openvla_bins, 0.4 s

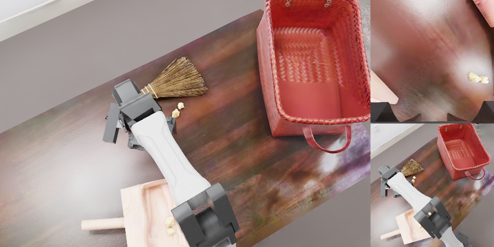R -33 45 956, 8 22 97, 18 -96 20, 40. Camera 1005, 0 -33 -94

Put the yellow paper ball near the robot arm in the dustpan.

125 98 145 123 124 63 137
